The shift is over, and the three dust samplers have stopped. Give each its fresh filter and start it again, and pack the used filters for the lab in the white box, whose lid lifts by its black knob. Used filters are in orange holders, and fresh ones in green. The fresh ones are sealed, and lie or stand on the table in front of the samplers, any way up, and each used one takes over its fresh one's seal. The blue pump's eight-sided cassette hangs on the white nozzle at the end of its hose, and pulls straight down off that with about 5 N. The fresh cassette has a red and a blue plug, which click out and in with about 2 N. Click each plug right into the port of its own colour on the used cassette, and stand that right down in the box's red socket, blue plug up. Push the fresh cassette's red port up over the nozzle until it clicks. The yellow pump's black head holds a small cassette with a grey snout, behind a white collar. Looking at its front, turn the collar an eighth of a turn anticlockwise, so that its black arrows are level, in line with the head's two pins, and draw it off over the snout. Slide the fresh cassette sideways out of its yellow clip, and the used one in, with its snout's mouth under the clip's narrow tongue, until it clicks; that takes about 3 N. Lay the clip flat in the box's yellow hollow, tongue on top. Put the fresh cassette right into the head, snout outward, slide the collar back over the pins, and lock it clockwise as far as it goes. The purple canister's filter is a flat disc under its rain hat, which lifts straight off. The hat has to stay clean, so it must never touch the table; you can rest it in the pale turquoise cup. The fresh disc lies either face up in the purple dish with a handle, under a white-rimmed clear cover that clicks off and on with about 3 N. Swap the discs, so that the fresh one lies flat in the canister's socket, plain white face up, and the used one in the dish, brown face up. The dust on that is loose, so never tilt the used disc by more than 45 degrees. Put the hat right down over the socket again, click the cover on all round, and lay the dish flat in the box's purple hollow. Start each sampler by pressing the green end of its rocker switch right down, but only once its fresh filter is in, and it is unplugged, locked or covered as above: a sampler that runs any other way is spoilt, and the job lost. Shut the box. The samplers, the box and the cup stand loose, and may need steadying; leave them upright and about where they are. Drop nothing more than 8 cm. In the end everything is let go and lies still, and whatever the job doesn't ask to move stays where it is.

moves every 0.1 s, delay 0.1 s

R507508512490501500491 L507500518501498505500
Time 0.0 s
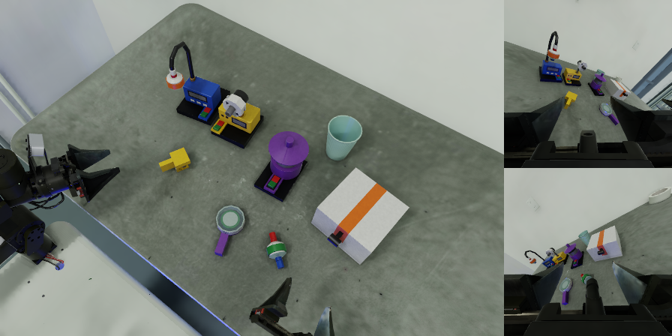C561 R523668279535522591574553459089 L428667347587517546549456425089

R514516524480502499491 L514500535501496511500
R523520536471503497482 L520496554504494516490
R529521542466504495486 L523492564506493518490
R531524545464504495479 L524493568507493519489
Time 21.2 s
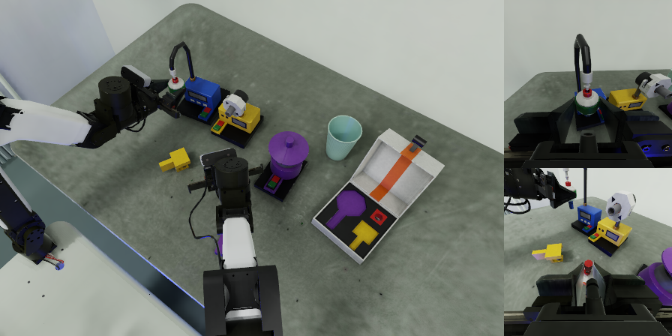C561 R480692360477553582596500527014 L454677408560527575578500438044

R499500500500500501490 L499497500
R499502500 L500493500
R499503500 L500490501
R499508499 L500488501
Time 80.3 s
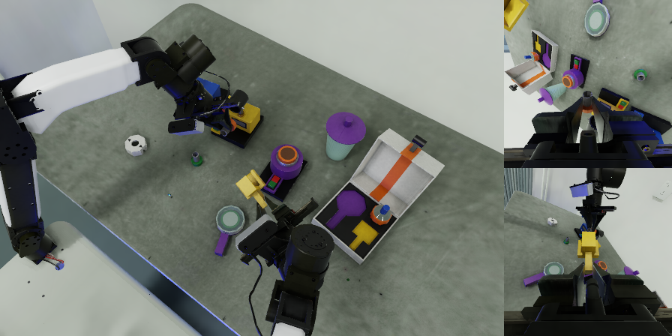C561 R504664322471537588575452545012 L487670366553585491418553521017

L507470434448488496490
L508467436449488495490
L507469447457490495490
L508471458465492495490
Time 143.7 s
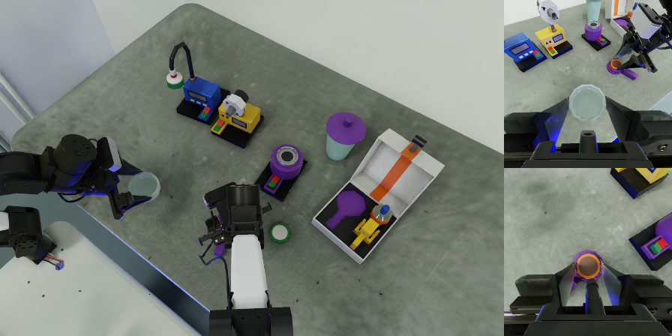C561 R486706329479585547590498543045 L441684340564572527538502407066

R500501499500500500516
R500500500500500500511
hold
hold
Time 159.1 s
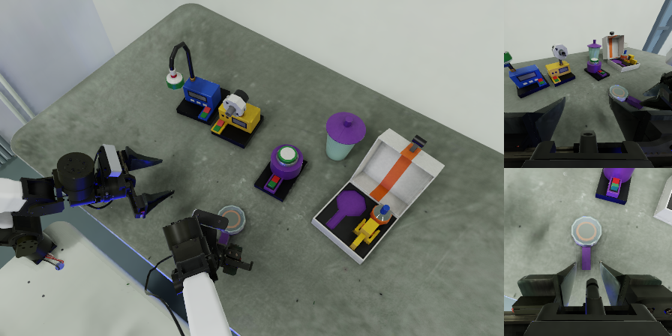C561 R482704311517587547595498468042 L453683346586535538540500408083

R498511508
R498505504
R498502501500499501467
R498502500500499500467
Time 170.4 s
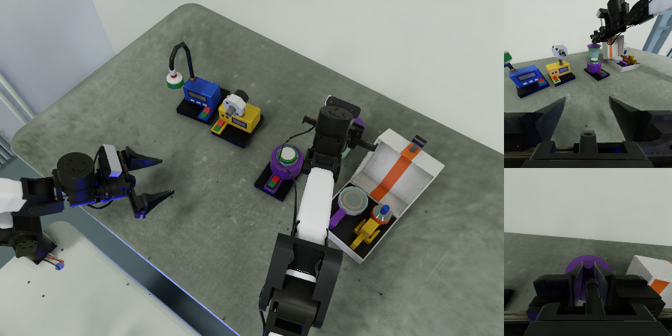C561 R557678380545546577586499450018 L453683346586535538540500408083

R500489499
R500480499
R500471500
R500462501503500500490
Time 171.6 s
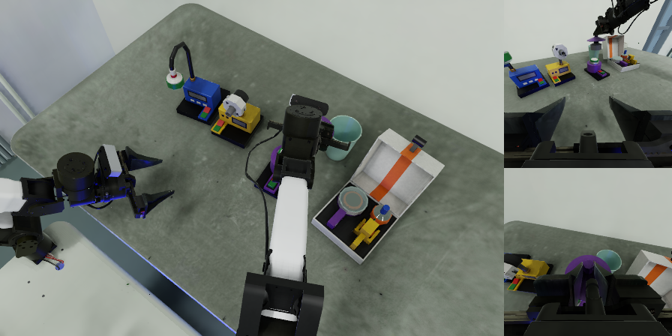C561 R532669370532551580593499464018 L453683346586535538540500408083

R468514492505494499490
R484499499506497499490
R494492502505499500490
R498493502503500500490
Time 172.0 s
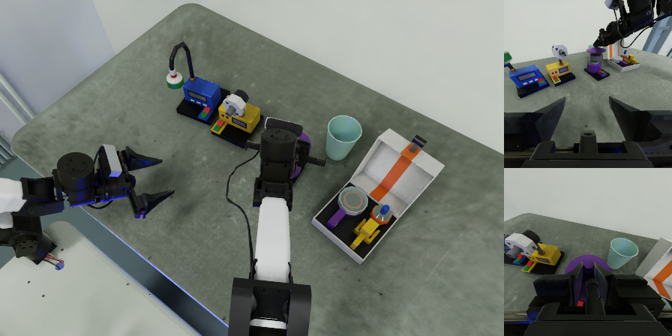C561 R522676366526550583596499471018 L453683346586535538540500408083

R499492502503500500490
R500492502503500500490
R500492502503500500490
R500492502
R500494501
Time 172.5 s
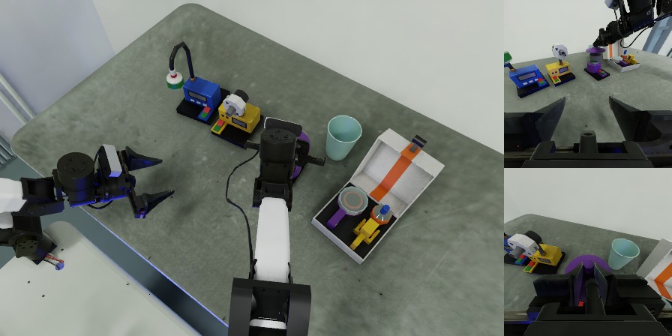C561 R522675367526549583596499471018 L453683346586535538540500408083

R500497501
hold
hold
hold
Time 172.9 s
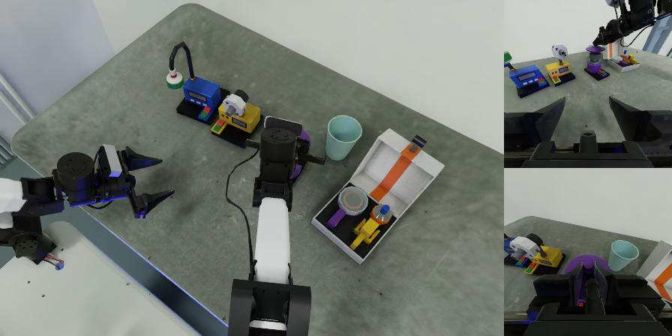C561 R522674367526548584596499471018 L453683346586535538540500408083

R500503502500498500490
R501507503500497500490
R501507502
R502507500
R501505500
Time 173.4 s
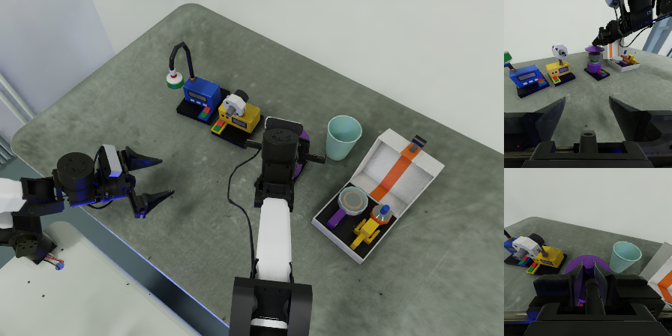C561 R521674368524547585596500473018 L453683346586535538540500408083

R501505500
R501505500
R501503500
R500502500
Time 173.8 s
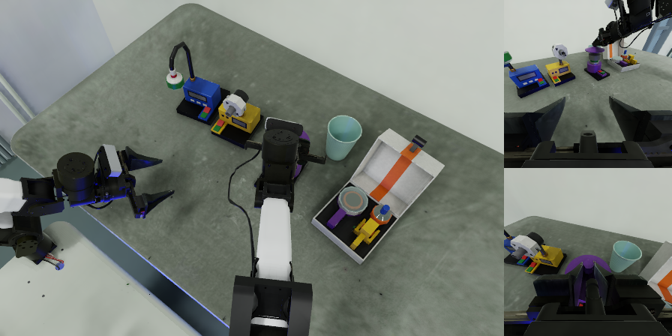C561 R522675368524547585596500473018 L453683346586535538540500408083

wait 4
R500504500
R500508500
R501510499
R501509500
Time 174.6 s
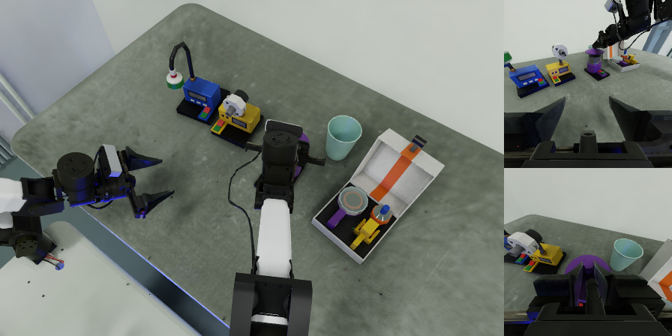C561 R522678367524548585596500473018 L453683346586535538540500408083

R501508500
R501508500
R501505500
hold
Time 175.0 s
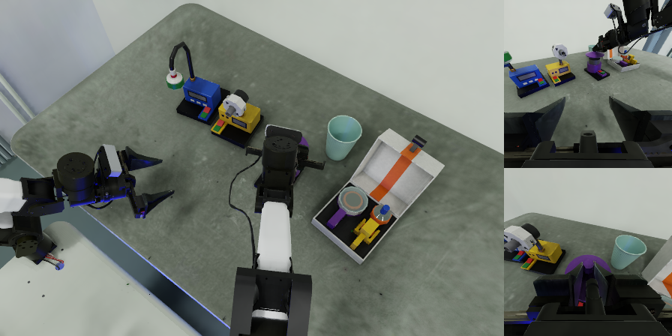C561 R522681367523547585596500473018 L453683346586535538540500408083

hold
hold
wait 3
R500501500500500501521
R500501500500500501521
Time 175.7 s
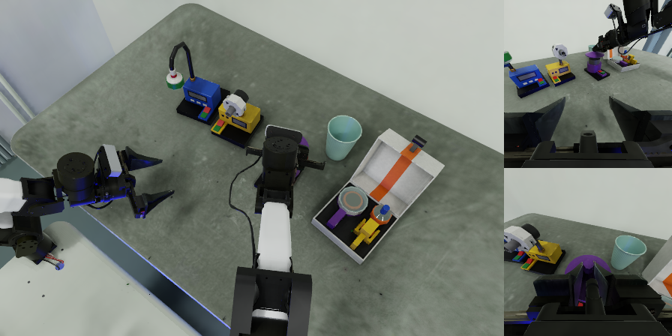C561 R522681367524547585596500473020 L453683346586535538540500408083

R500501499500500501515
hold
hold
hold
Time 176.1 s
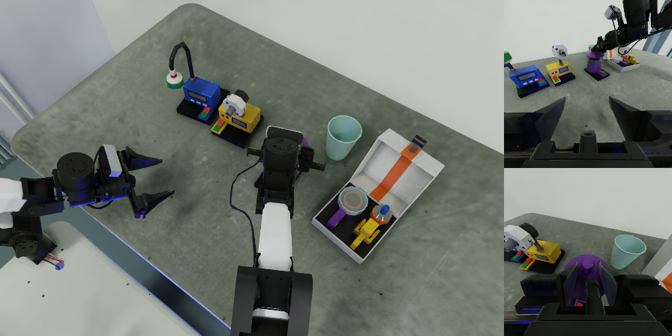C561 R522681367524547585596500473037 L453683346586535538540500408083

hold
R497493493
R495487485
R495482482
R494482482
R496491488
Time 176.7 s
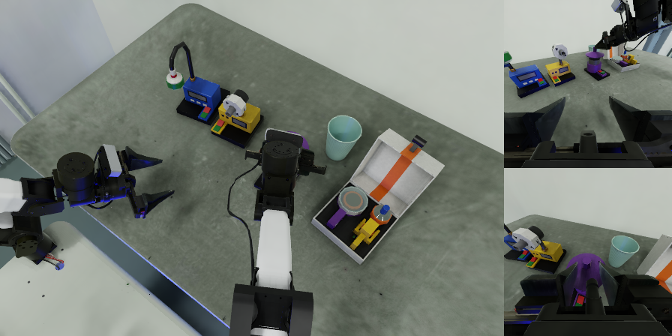C561 R521676362523547585596500474037 L453683346586535538540500408083

R498497495
hold
hold
hold
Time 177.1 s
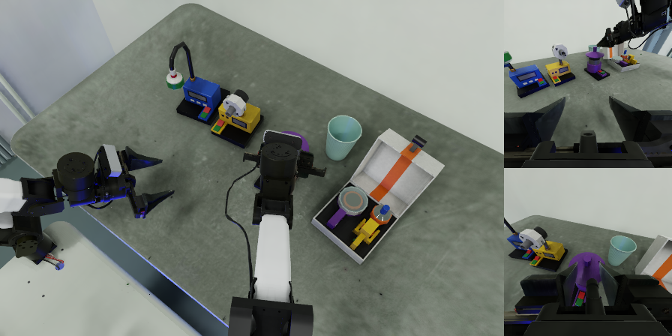C561 R520675360523547585597501474037 L453683346586535538540500408083

hold
hold
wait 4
R497507487498502500495
R493514473496503501495
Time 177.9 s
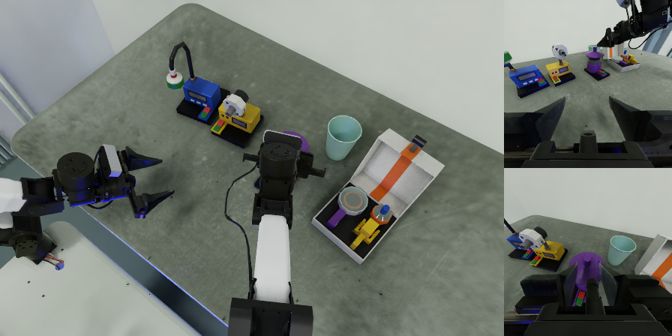C561 R520675359524548585596500473037 L453683346586535538540500408083

R488522463494506502486
R486527458494508503488
R486534474492509503481
R488537494491511504486
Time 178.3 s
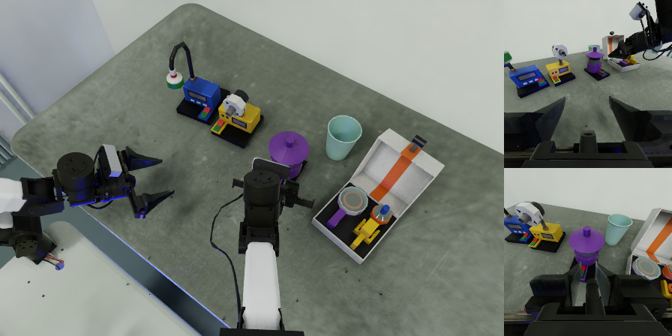C561 R515685345528556578594500466020 L453683346586535538540500408083

R492534511491510504484
R495528520493508503490
R499514515497505501500
R502506504498503500500
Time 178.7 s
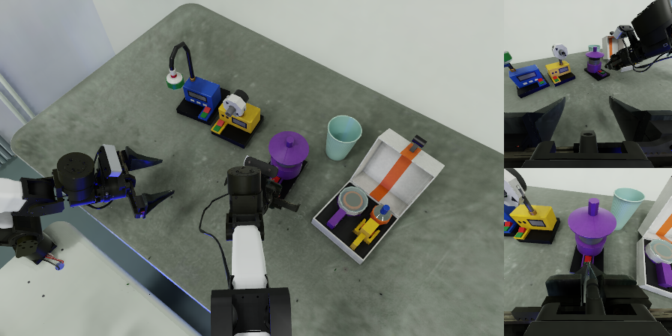C561 R511696349533564569590500457000 L453683346586535538540500408083

R501501501
hold
hold
R501502501
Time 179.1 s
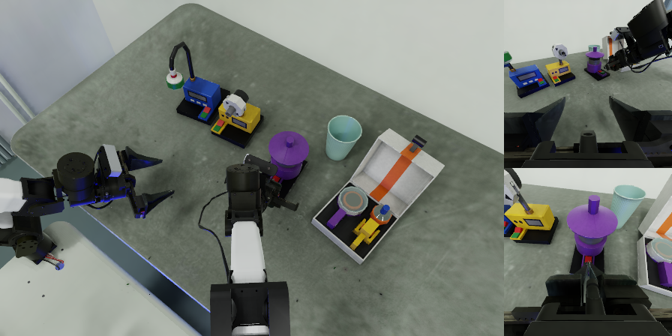C561 R511697349535565568589499455000 L453683346586535538540500408083

hold
hold
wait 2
R500508500
R498516500
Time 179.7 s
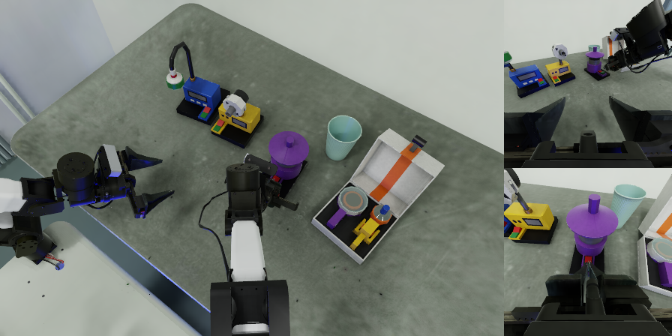C561 R511697349535565568589499455000 L453683346586535538540500408083

R498519499
R498516499
R498514499
R497518496
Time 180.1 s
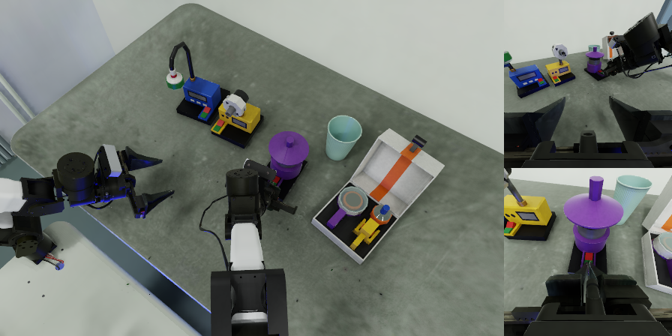C561 R511702350536564568589499454000 L453683346586535538540500408083

R496516495
R497513495497498501500
R498499495496498502500
R498486495496498502500
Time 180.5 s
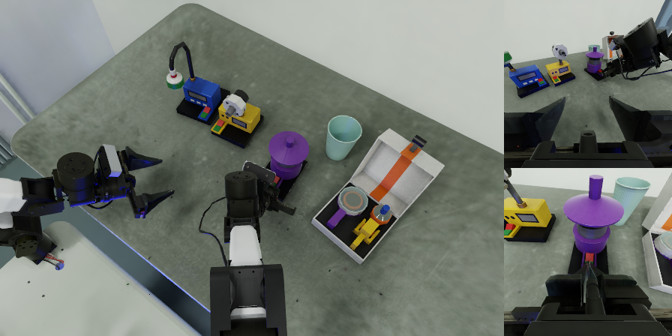C561 R511703350537562570589500454000 L453683346586535538540500408083

R500472496497498501514
R504461500500500500505
R509449501
R513441499499501500500
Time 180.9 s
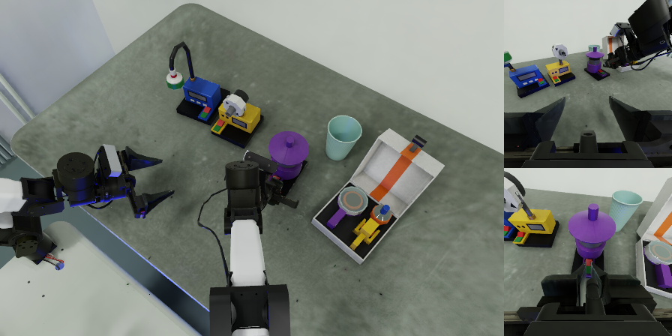C561 R512692350535564568589500454004 L453683346586535538540500408083

R521436498500502499506
R525438497500502499507
R533444497500503498509
R538447497500503498507
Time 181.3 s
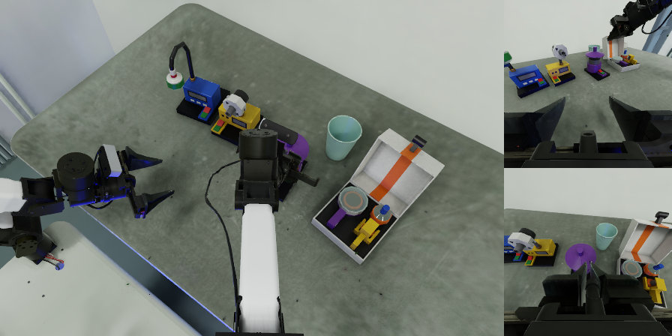C561 R521666351539562568587500450006 L453683346586535538540500408083

R548457499501504497511
R555466500502505497508
R561487502502506497513
R564500503503506497510
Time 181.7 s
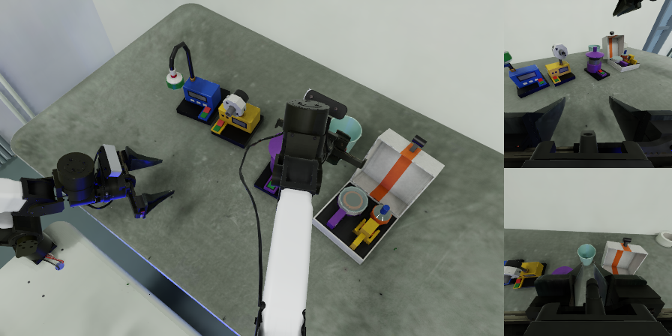C561 R545649351549557566581499441021 L453683346586535538540500408083

R564513505504506497513
R563518506505506496509
R560523507505505496512
R559528507505505496509
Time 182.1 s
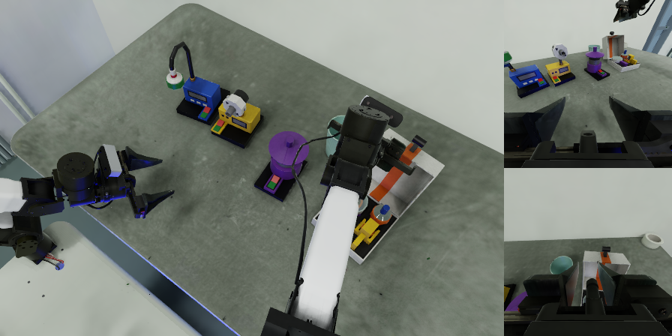C561 R567655352557553563575499434035 L453683346586535538540500408083

R549525506505504497509
R540520505504503497506
R521507505503501498500
R506499505502499498500
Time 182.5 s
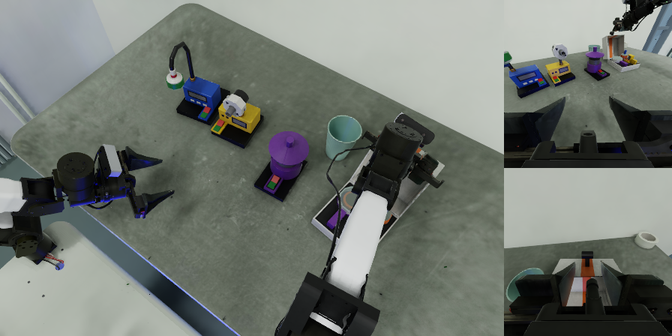C561 R586666352563549560569499428045 L453683346586535538540500408083

R499495504502498499500
R498497503
R498498503
R498498503
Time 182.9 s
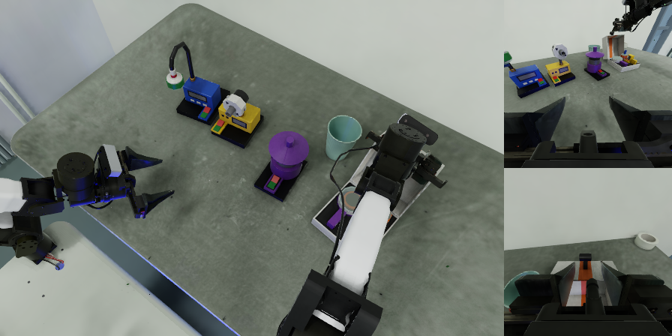C561 R587666353563548561569500428046 L453683346586535538540500408083

R499499501
hold
hold
hold
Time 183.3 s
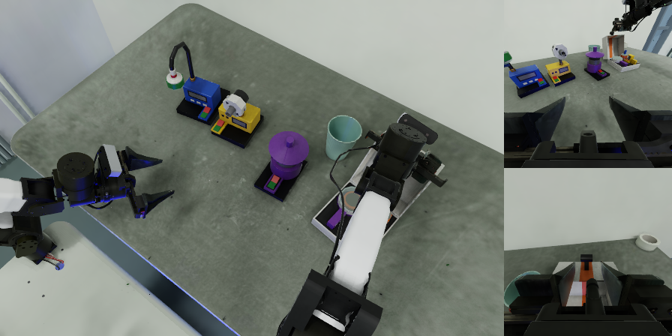C561 R587666353563547562570500429046 L453683346586535538540500408083

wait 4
R506503508
R511507515
R513512516
R513515513499500500500
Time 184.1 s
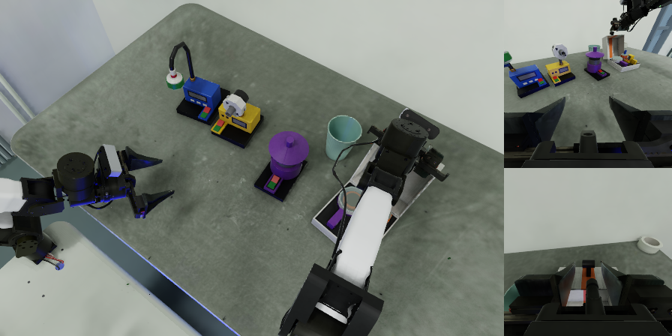C561 R589666357563546563570500429046 L453683346586535538540500408083

R509510507
R504505502
R502501501500500500470
R502501500500500500470
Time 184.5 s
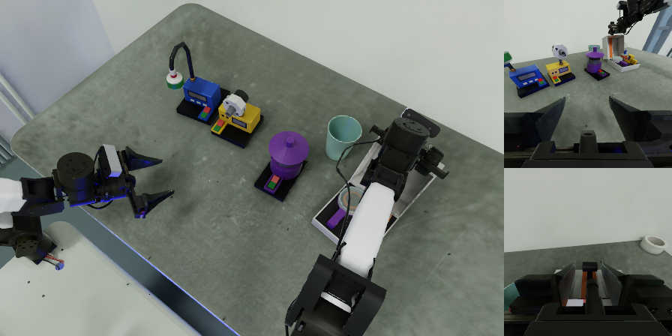C561 R591669360563546563571500429040 L453683346586535538540500408083

R502502500499500500482
R501502501500500500490
R501502501500500500490
R501502501500500500490
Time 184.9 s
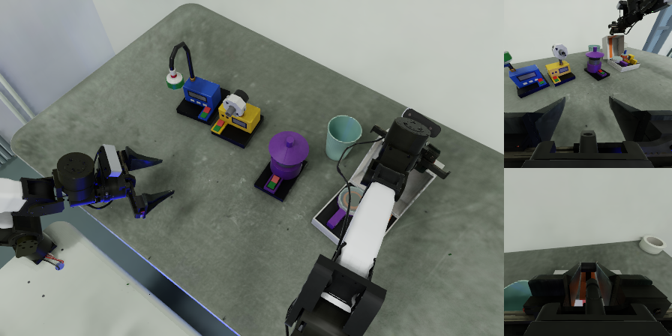C561 R592669359563546562570499429026 L453683346586535538540500408083

R494496494498500502490
R486490486497500503490
R478488477495500505490
R474487473494500506490
R470491469493501506490
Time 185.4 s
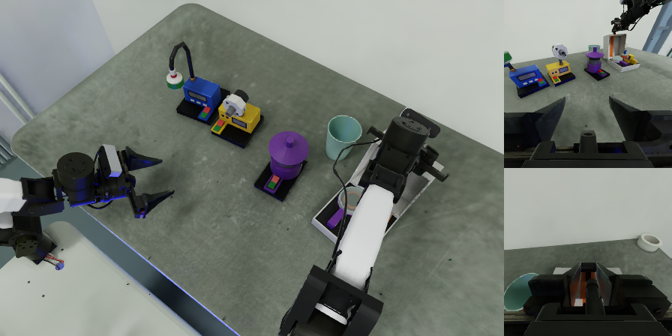C561 R586664353561551560571499429026 L453683346586535538540500408083

R466494465493500507490
R464500462493501507490
R463505462492501507490
R463512462492501508490
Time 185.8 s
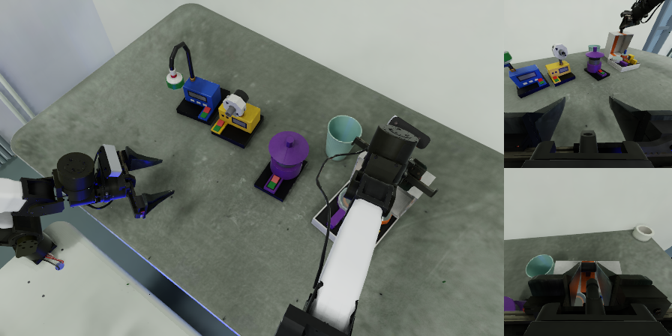C561 R575661342558558557571499429026 L453683346586535538540500408083

R463517462492500508490
R464524463492501508490
R465529464491501508490
R467535466491501509490
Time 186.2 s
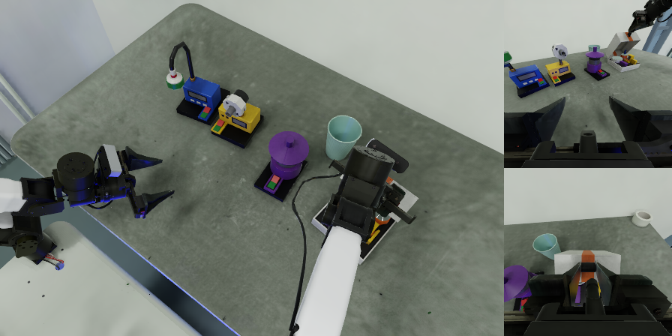C561 R562665329554566553571499429026 L453683346586535538540500408083

R468540467491501509490
R472543472491501508490
R476544476492501508490
R483541482494500507490
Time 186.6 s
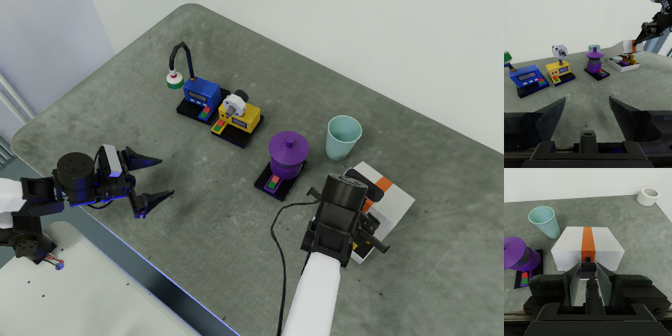C561 R549679317547576545570499429026 L453683346586535538540500408083

R487534487496500505490
R493521495499500502490
R496514497500501501490
R497514497500501501490
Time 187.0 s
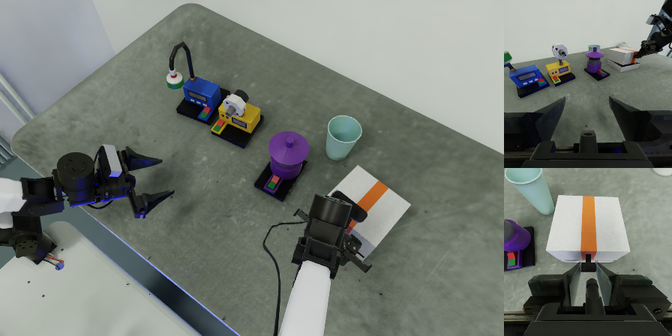C561 R545690313541582540571499429026 L453683346586535538540500408083

R497514497500501501490
R498508499
R499503499
R499503499500501500523
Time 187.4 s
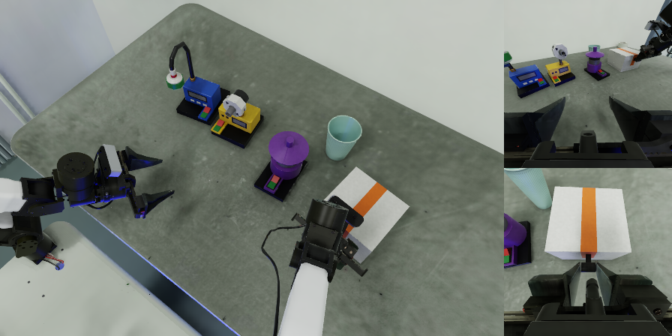C561 R545694312541582540571499429026 L453683346586535538540500408083

R499503499500500500523
R499502498500501500516
R500499498
R500499497
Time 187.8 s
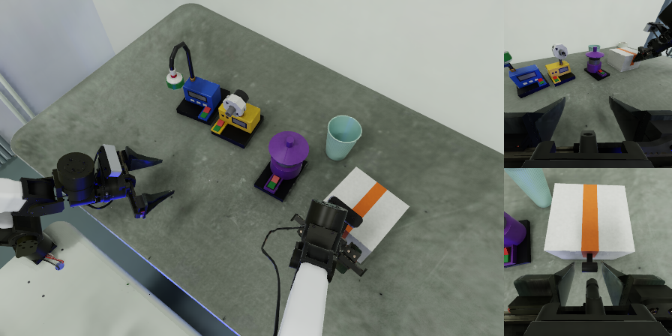C561 R544695312540582540571500430047 L453683346586535538540500408083

R500499498
hold
R495490494
R490480489
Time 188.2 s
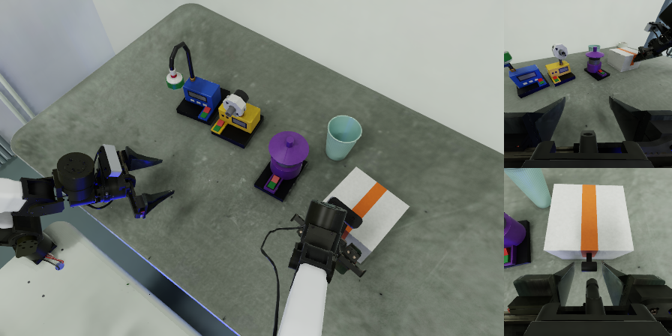C561 R544694312541582540570500429047 L453683346586535538540500408083

R488477486499500500506
R489480485499500501506
R491486484499500501517
R493491485499500500515
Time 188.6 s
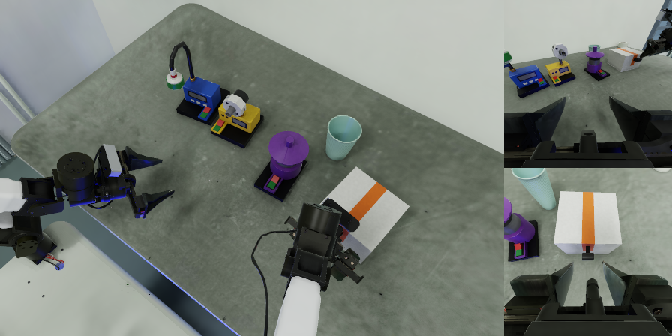C561 R540686307541582540571500429055 L453683346586535538540500408083

R493494485499500500521
R493494484499500500515
R496496490499500500508
R498499496
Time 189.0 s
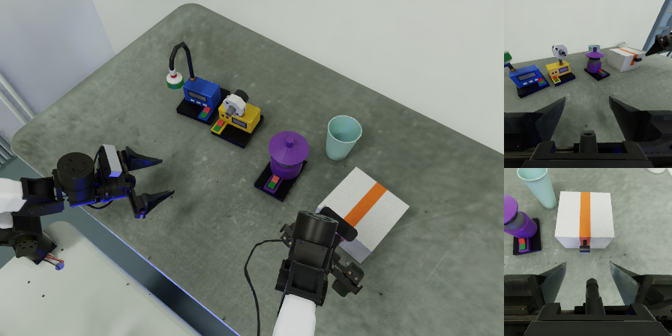C561 R537683302541582540571500429079 L453683346586535538540500408083

R499501499
hold
hold
hold
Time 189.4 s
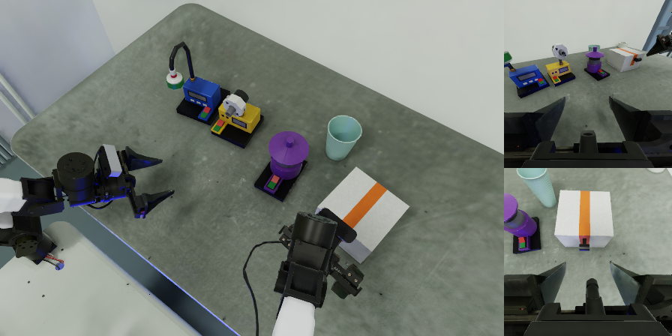C561 R537683301540582540571499429079 L453683346586535538540500408083

hold
hold
hold
hold
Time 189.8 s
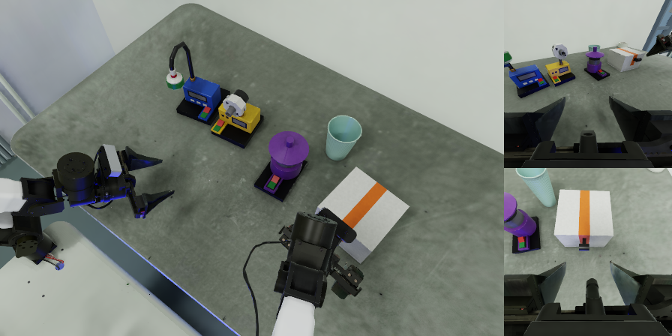C561 R537683301540582540571499429079 L453683346586535538540500408083

hold
hold
hold
hold
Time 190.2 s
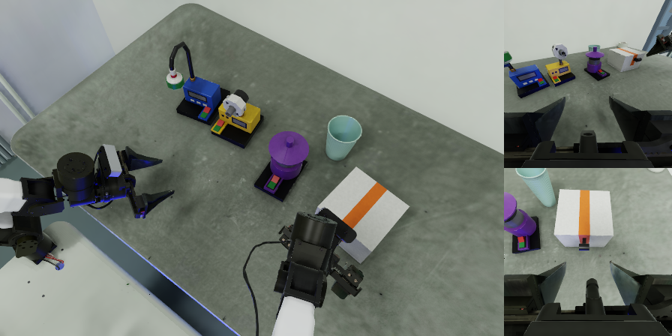C561 R537683301540582539571499429079 L453683346586535538540500408083

hold
hold
hold
hold
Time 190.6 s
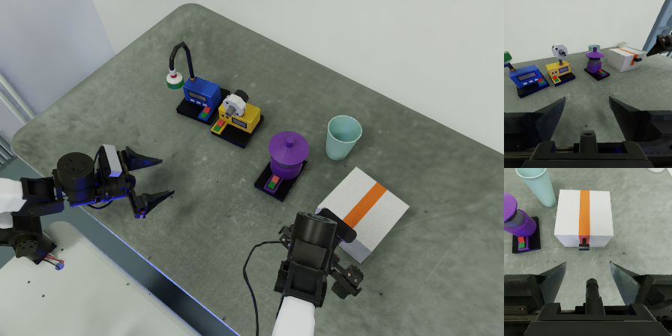C561 R537683301541582540571499429079 L453683346586535538540500408083

done
